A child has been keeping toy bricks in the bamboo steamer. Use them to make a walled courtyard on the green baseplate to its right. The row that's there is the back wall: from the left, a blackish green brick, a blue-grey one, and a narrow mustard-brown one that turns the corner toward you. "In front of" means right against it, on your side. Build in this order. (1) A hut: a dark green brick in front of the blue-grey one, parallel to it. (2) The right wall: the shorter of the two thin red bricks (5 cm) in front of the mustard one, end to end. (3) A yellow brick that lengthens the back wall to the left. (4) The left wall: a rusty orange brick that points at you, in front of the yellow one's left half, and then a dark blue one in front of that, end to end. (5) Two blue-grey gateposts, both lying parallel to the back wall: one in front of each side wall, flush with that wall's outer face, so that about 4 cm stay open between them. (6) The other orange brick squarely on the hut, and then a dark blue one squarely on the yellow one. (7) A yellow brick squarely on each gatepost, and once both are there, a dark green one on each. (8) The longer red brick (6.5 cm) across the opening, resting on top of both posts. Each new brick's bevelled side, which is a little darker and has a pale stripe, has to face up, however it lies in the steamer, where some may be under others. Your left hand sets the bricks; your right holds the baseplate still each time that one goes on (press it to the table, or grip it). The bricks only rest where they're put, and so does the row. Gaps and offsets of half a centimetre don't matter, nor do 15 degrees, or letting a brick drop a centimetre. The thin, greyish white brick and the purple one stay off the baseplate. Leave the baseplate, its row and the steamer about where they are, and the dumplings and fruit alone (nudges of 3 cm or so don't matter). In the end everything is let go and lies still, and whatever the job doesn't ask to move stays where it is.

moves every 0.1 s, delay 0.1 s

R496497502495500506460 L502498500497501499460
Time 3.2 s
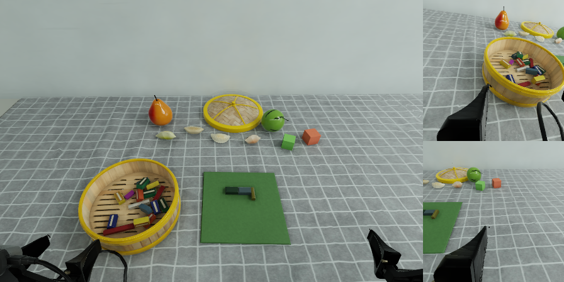C542 R584595300507534594600500493100 L440599298516543589598486489100

R493493504491500513460 L504495500493501499460
R489489507487501518460 L505492500490502499460
R488487509486502520460 L506489501490502499474
R487488511485502520460 L507490502490502498487
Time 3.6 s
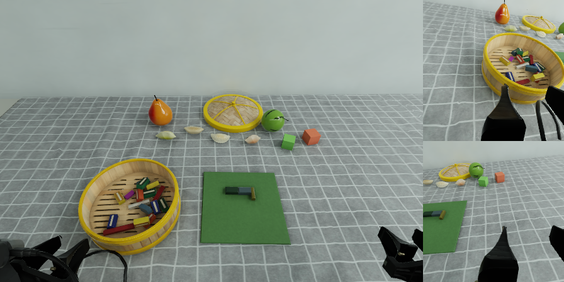C542 R581594301502544590599511492046 L440598298517550585598485489049

R486490513485503520463 L507491502490502498500
R485491516485503520479 L508491503489502499500
R484492517484503520500 L508491504489502499500
R483493519484504519500 L508491506489502500500
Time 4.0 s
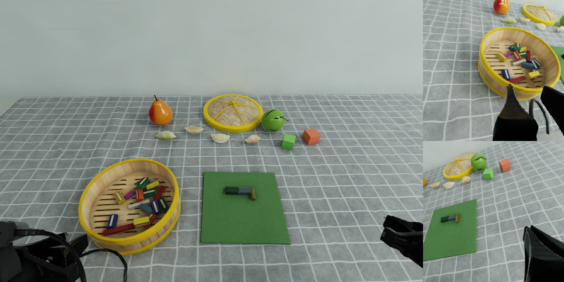C542 R577591305494558581595529486000 L442596299519559578598483489041

R483495521484504519500 L509492506490502499500
R483497523484505518500 L510493507490501499500
R482498524483505518500 L510493508489501500500
R481500525483506518500 L510494510489500501500
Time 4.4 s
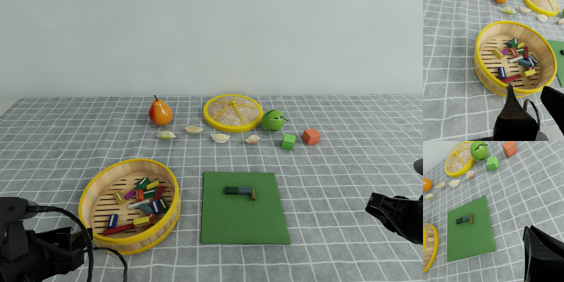C542 R572590312484570570587544476000 L444594301520568570598481490041

R480502526483506517500 L509494511489500502500
R478505527483506517500 L509495512490499502500
R478507528482506517500 L510496512490500502500
R477510529482506516500 L511497513490500503500
